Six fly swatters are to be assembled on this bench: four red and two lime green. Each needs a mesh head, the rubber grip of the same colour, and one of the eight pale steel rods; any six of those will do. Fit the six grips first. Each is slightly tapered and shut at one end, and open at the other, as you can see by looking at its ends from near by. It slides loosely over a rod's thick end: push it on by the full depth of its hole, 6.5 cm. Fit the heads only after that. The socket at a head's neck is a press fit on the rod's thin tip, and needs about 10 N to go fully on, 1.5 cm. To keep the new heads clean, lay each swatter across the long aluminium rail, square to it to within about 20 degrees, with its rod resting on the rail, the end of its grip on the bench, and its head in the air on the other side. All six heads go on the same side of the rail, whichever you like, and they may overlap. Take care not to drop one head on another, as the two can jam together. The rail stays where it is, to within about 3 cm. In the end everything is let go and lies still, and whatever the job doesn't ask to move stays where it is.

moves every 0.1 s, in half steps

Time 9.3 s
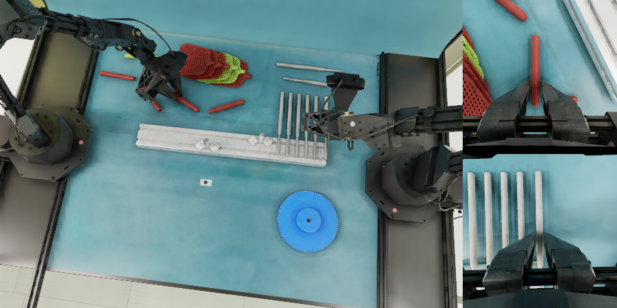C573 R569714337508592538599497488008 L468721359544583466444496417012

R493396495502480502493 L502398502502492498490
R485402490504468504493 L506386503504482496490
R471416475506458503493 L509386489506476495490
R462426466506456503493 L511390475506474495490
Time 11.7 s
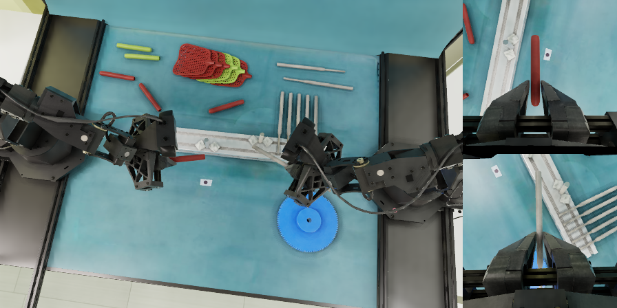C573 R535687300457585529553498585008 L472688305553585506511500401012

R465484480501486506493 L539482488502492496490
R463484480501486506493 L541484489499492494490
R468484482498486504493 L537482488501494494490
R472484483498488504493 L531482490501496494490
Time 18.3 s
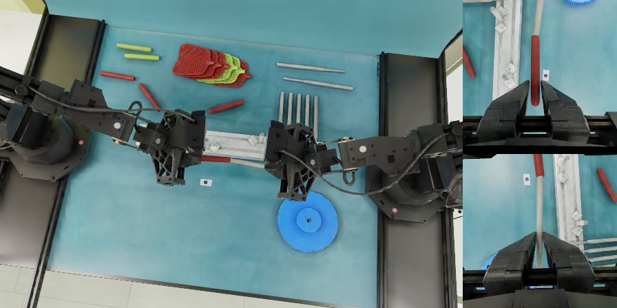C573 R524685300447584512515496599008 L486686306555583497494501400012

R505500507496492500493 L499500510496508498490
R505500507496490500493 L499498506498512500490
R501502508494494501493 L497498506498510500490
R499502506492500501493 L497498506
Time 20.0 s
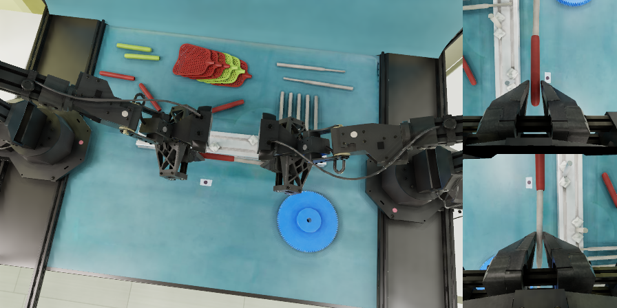C573 R521686302447585506511500599008 L489686307555583493487500401012

R476494503 L526496495
R476494503 L526496497
R476494503 L526498497
R476492503 L526498497
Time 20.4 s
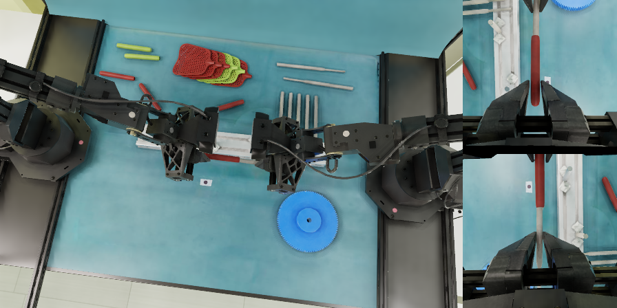C573 R518686302448585506511500599008 L492687306555583493487500401012

R482492500 L520496498
R488492499 L514496498
R492492499 L510498499
R492492501 L510498499
R492492501 L508496499
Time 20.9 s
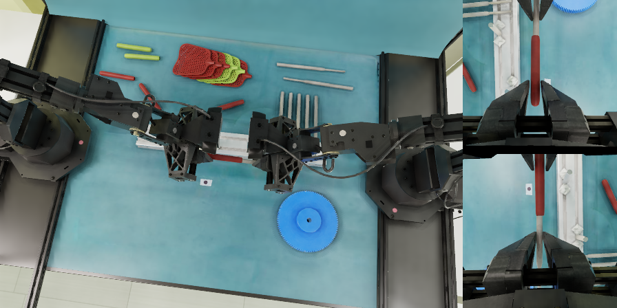C573 R517686302447585506511500599008 L493686306555583492487500401012

R494494499 L508496499
R496494498 L508498499
R496494498 L506498499
R494494499 L504498500
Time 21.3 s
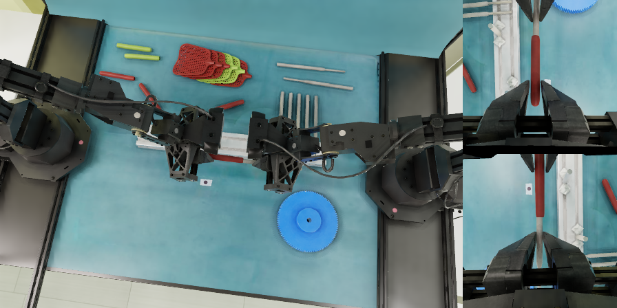C573 R517686302448585506511500599008 L493687306554584493487500401012

R494494501 L504498500
R494494499 L504498500
R494494499 L504496500500500498525
R494492499 L504496500500500498525
R496496498 L502498500500500498518
hold
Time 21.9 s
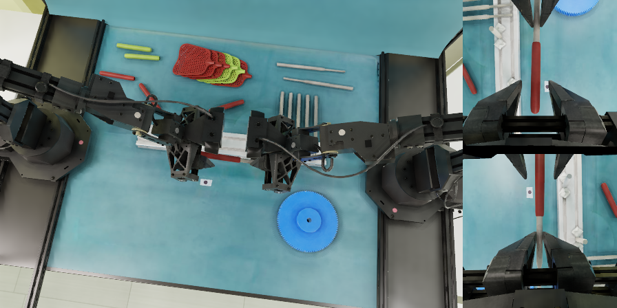C573 R516685302446584506511500599008 L494686306556583492487500401035

R504504500
R504504500
R504504500
L488478515500504502500
L477454529500506502500
L479444531
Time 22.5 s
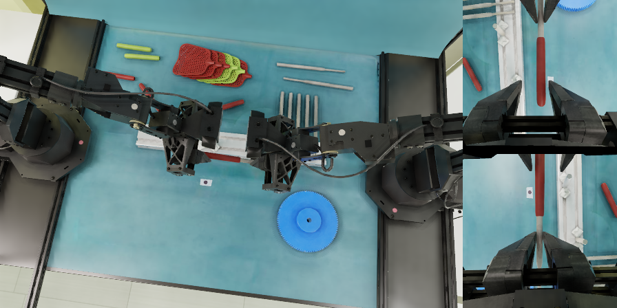C573 R516684302446584506511500599008 L492683309554584492485500401035

R507516489502494500493 L470464538500510498485
R510530479502488500493 L459486549502518498484
R511538471502484500493 L448502558500518500491
R503534472500478498493 L442514559498516502500
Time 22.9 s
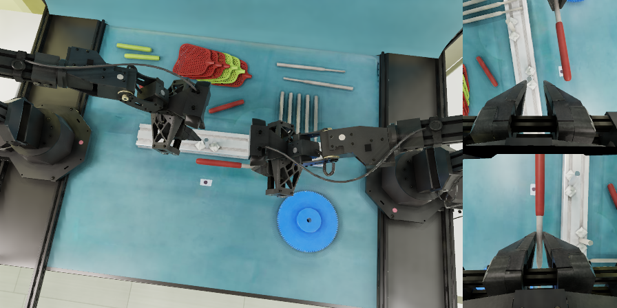C573 R516688299446584503504499600008 L486680319554583488473503404020

R497528474500474498493 L442520555498518502500
R493526477500474498493 L444522553498518502500
R492522479498474498493 L444524553498518502500
R490522481498474498493 L442524553498518502500
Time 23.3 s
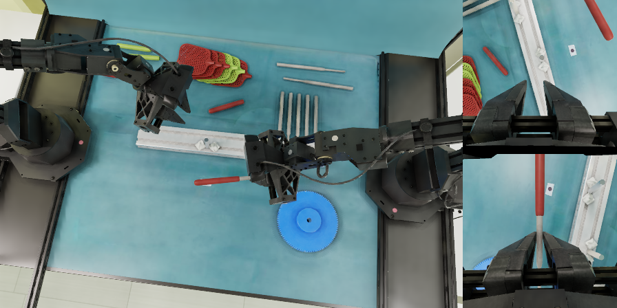C573 R515692294447584493484498599008 L477683330552583482461505408020

R488518483498476500493 L441524549498516502500
R484514482498476502493 L443524551498516502500
R480510482498474502493 L443524549498518502500
R480508482498476500493 L443526549496518502500
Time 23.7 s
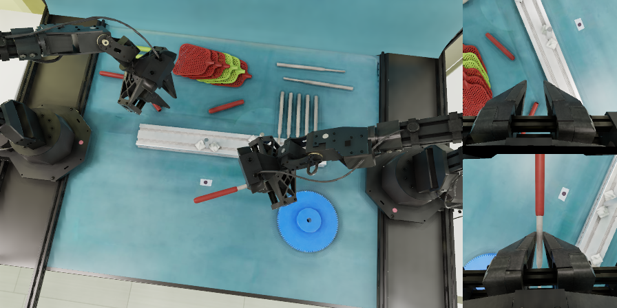C573 R514696291449585484467498594008 L468686341550584478450507414020

R478508482496476500493 L443526549496518502500
R480508480496474502493 L443526549496518502500
R480506482498474502493 L445528547496518502500
R480506482498474500493 L447532546494518503500
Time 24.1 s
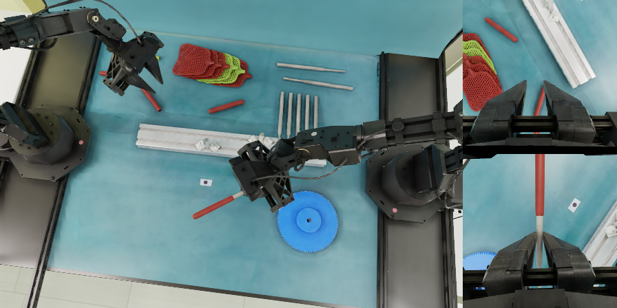C573 R511698287453584475450498587008 L459690352547584474439510421020

R480508480498474500493 L447534544494520503500
R480508482498476500493 L448534542494520503500
R480508482496474502493 L454544539496520500500
R482508480496472502493 L460552537496520500500
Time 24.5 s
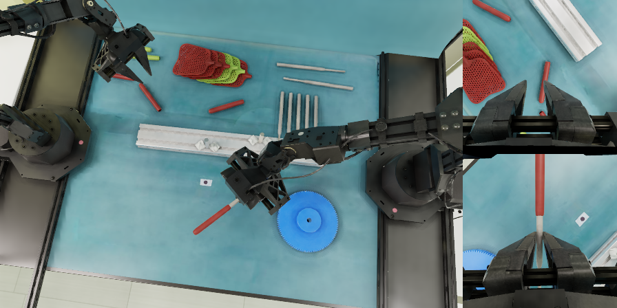C573 R508701284458584467435498576008 L450696361543584469430510430020

R482506482496474502493 L464554534496518500500
R482508480498474500493 L476566519496520500500
R480508482498474500493 L487574508498520498500
R482508482498474502493 L494578499498520498500
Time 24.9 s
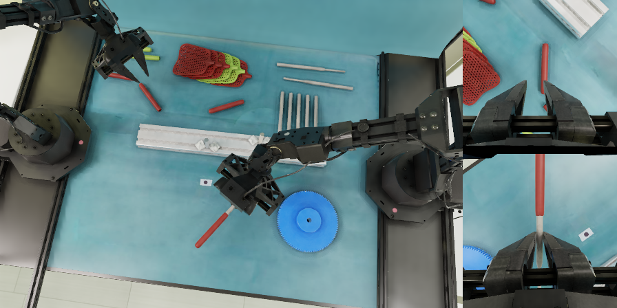C573 R506703280464584460423498564008 L446707366540585465421512440020

R481510478498468502493 L495554493496510500500
R479514474496462502493 L496526486494502501500
R479520474496460500493 L496510484492500501500
R479520474496458500493 L496506482492500501500
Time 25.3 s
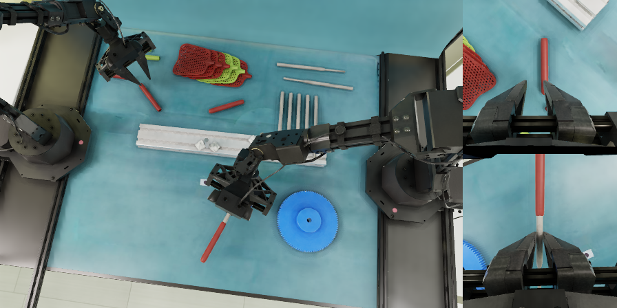C573 R503708277474584452410497543008 L446712367539585464419512442020

R483522476498458502493 L496506482492500501500
R485524478498458502493 L496504482492500501500
R488530481496466500493 L499502488
R490530483496474498493 L499502492
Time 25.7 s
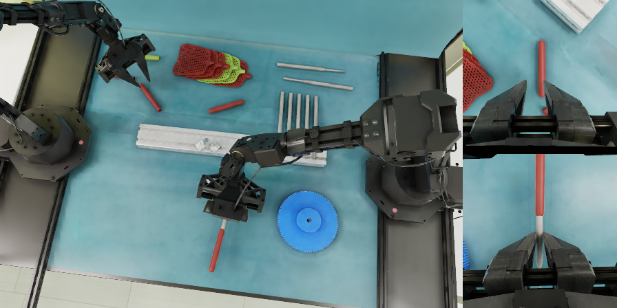C573 R501714274486583447402497522008 L446712365538584462419511442020

R492528485498480496493 L499502494
R494516487498486498493
R497510488498492498493
R497506492
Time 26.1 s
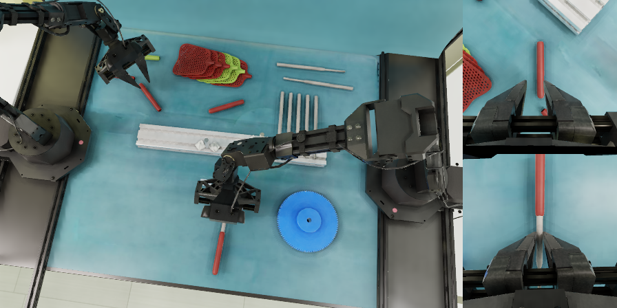C573 R500719274492584446401500515008 L446712365538584462419510442020

R499508492496496498493
R497506492
R497506492498498498493
R497504492
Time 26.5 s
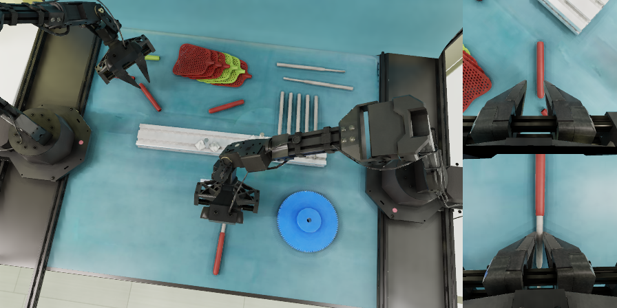C573 R500722273493584445401501514008 L446712365538584462419510442020

R499504492498500498493
R499502494
R501502494
R501502494
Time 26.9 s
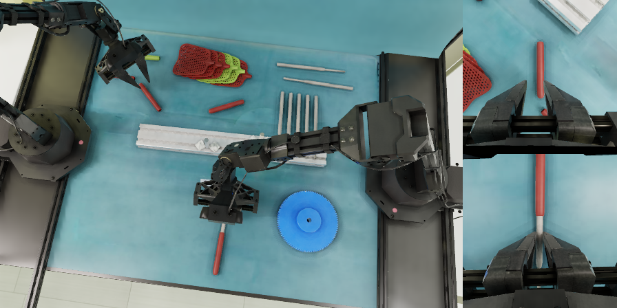C573 R500722273493583445401501514008 L446712365538584462419510442020

R501502494
R501502494
R501502494
R501502492
R501502492
R501502492498500498514
R501500492498500498511
R503500494498498498507
R501498494
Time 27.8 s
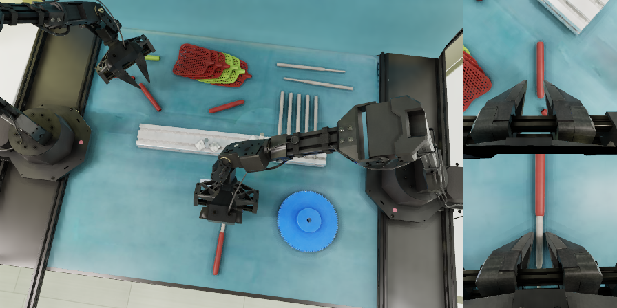C573 R500723273494583445401501514018 L446712365538584462419510442020

R501498494
R502496496
R502488496
R502480496498500502500
R502466496499500506500
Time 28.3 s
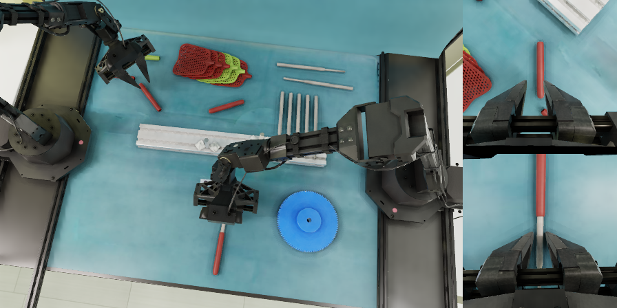C573 R500722273494583445401502513018 L446712365538584462419510442020

R500454496499500508500
R500426496499510508500
R500406498500520504500
R502406500500532502500
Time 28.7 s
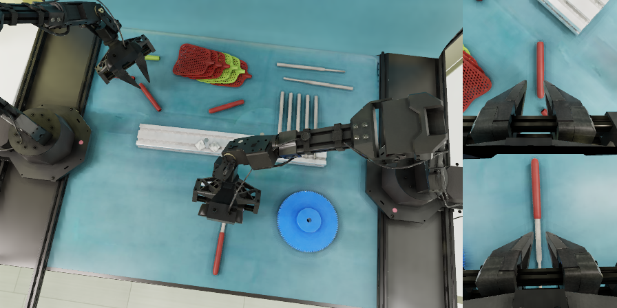C573 R499713273488583446402500522018 L446712365538584462419510442020

R506418501502538500500
R511428507502542500500
R515432510502542502500
R522440520500544502500
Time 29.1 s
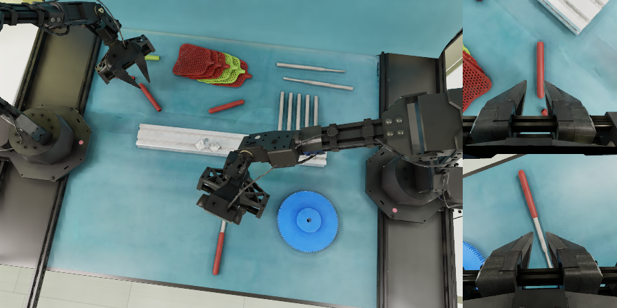C573 R500702275476585453411501546018 L446712365538584462419510442020

R527444525500544500500
R532456531502544500500
R534462536502544500500
R537472542502544500500
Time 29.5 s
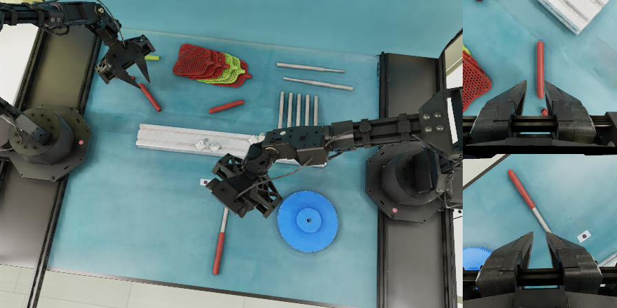C573 R505696279466586462427501568018 L446712365538584462419510442020

R539478542500544500500
R542486548500546500500
R542490548500546500500
R542494548500546498500
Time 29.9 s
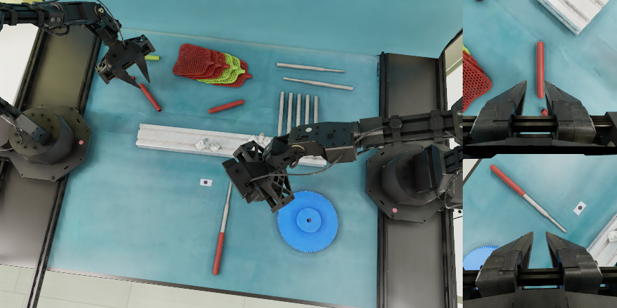C573 R512694286458587473449502586018 L446712365538584462419510442020

R542496548502546498500
R540498550502544498500
R540496548502544500500
R542498550500544498500
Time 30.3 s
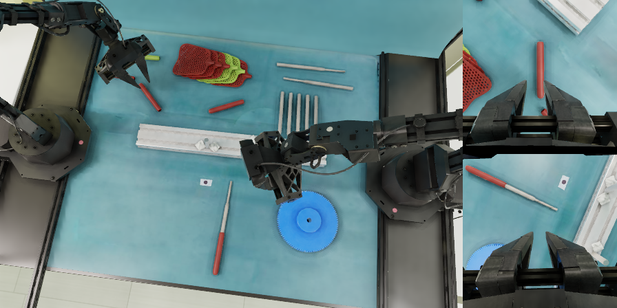C573 R519694294454588486475503597018 L446712365538584462419510442020

R542498550500544498500
R542500550500544498500
R542500548502544498500
R542502548502544498500
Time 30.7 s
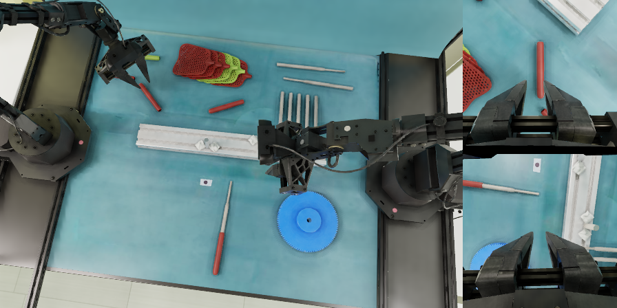C573 R525693301454589498504504600018 L446712365538584462419510442020

R542502548502544498500
R544504549502544498500
R544502549500544498500
R544504549500544498500
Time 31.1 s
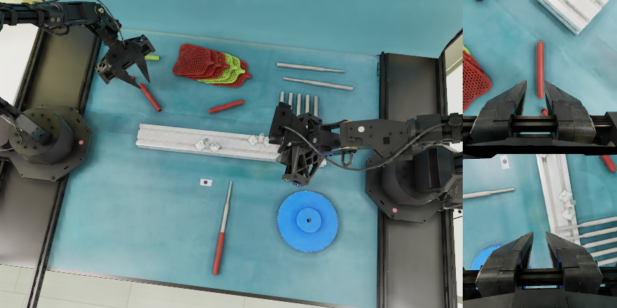C573 R532693309456589511532505595018 L446712365538584462419510442020

R544504549500544496500
R546504547500544496500
R546504547500544496500
R546504549500544498500
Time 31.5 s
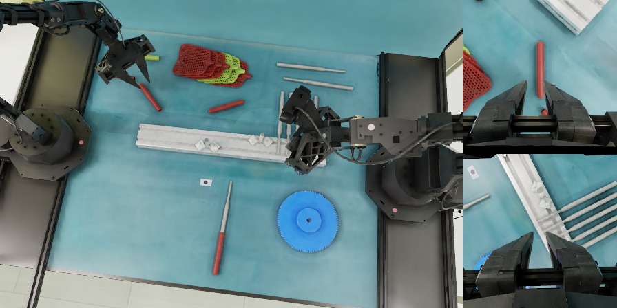C573 R539693316461590521557505582018 L446712365538584462419510442020

R546504549500544498500
R546504547500544496500
R546506547500544496500
R546508547500544496500
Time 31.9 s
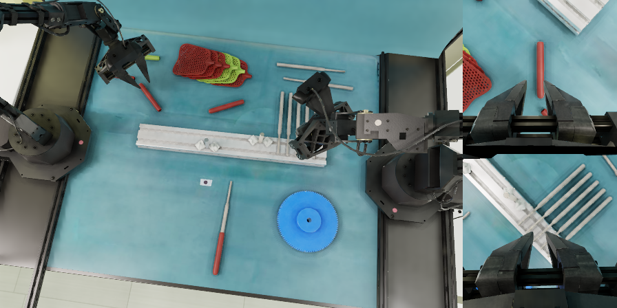C573 R546693324469590530577506563018 L446712365538584462419510442020

R546508547500544496500
R546510547500544496500
R548514547500544496500
R547522545500544498500
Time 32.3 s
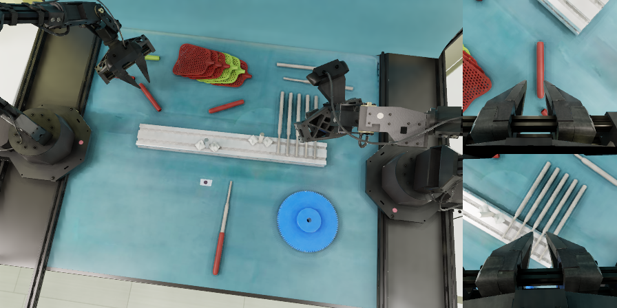C573 R553693331478591536592507539018 L446712365538584462419510442020

R545528543500546498500
R541536538498544498500
R538546532498544496500
R531554525498544496500
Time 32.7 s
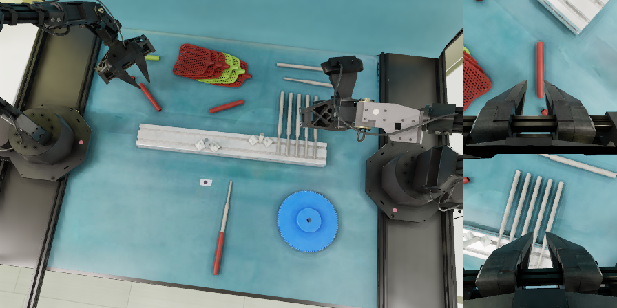C573 R559699337488591539599509511018 L446712365538584462419510442020

R524556517499540494500
R517544510499526494500
R513538507502516496500
R510534503502510496500
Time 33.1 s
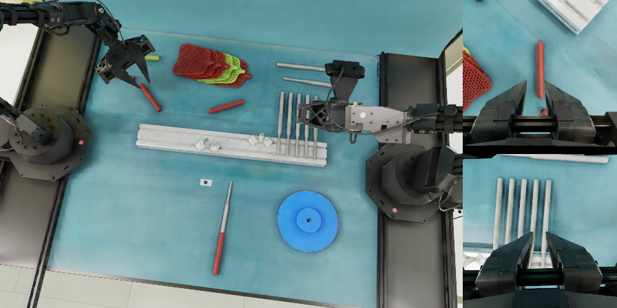C573 R560705338495591541599509494018 L446712365538584462419510442020

R510532503500508496500
R508530501500506496500
R508526501500506496500
R510526501501506494500
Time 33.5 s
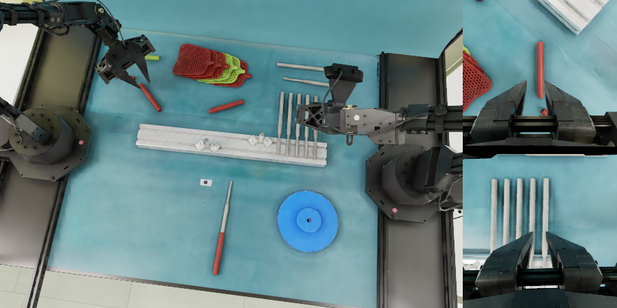C573 R560709339496591541599509489018 L446712365538584462419510442020

R512526501501506494500
R512526499500504496500
R510518499
R510514499
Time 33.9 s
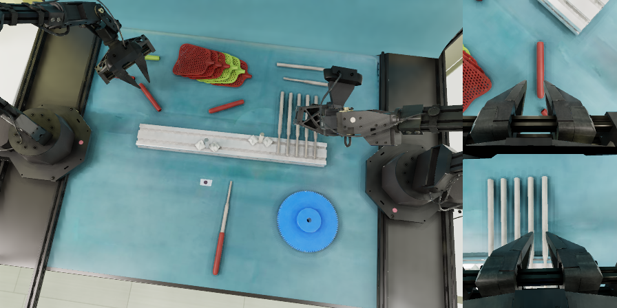C573 R560711338497591540599509487018 L446712365538584462419510442020

R510510501
R512508501
R510508501
R512508501
R510506501
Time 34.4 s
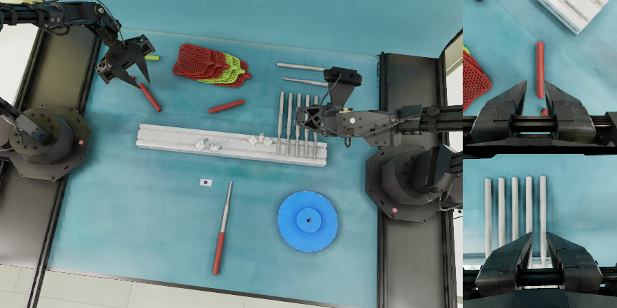C573 R561712338498591541599508487018 L446712365538584462419510442020

R506504501
hold
hold
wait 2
R500504500500500498500 L498512498496500502500
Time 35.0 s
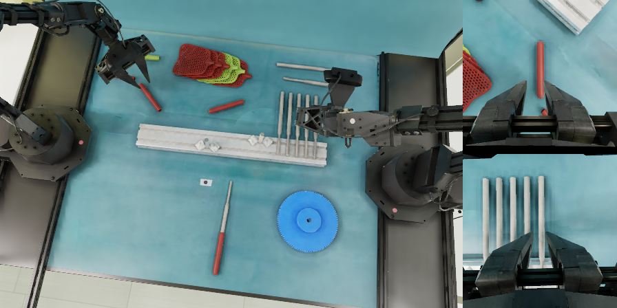C573 R562712338499591541599507487018 L446713365538584461419510442020

R502508500500500496500 L496524498494500505500
R502510500500500496500 L496532498491500505500
R500508500500500496500 L498530498491500505500
R500506500 L498522502494500505500
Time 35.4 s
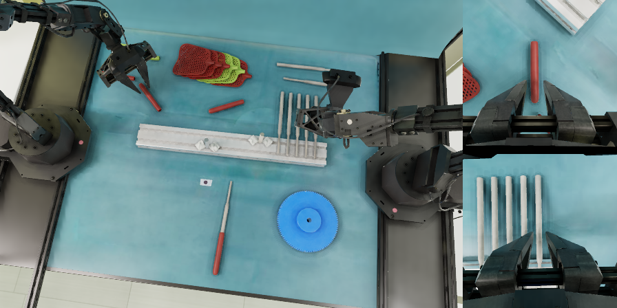C573 R562714338501592540599504487018 L445717363535583456419503441020

R498508502500500496500 L501518506496500502500
R498512500499498494500 L503516508496500502500
R496512500 L503514510
R494510501500500496500 L503512510498500502500
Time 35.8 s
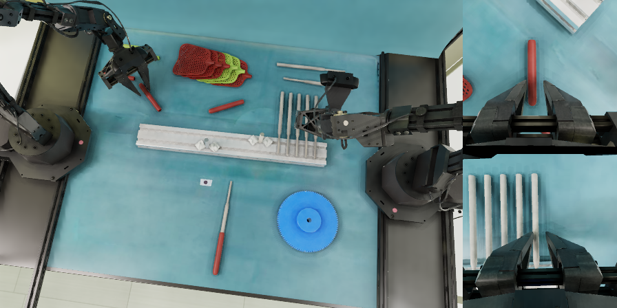C573 R563716338505592540599501487018 L444720363533582454419500441020

R492510501500500496500 L503514510
R492512501497500494500 L503514508498500502500
R492506501 L501508508
R488498501 L503502508
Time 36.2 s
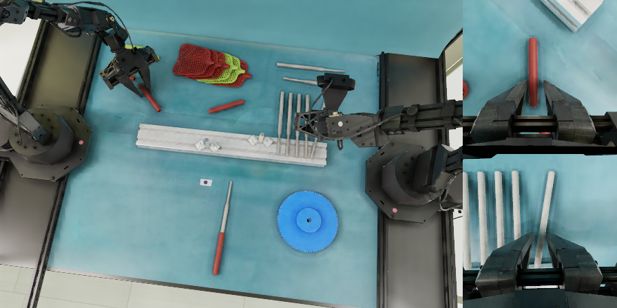C573 R564719338508592538599497486018 L444722363532582453419498441020

R488494503 L503500508
R490494503 L503500508
R490494503 L503498508
R488494501 L501500506
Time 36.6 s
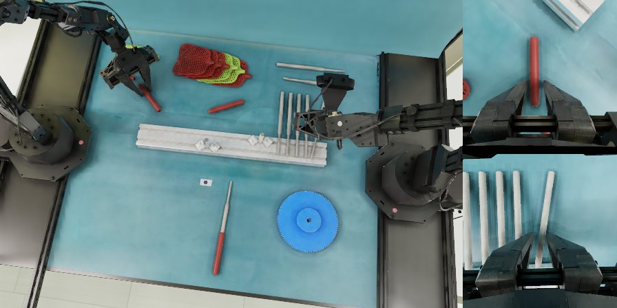C573 R563719338508592538599497486018 L445722364532582453419498441020

R492496501
R496498500
hold
hold
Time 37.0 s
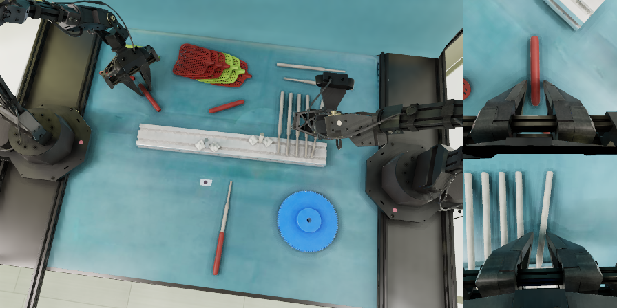C573 R563718338508592538599497486018 L445722364532582453419498442020

R496474500503498512500
R496448500508500521500
R500458500506500517500
R508484497503500508500
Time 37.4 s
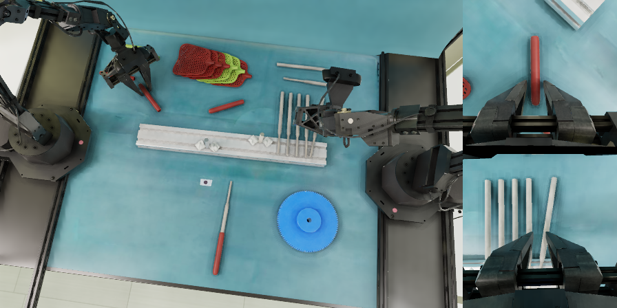C573 R561712339499591541599507487018 L445722364532582453419498441020

R510500497
R510502497
R508502497
R510504497
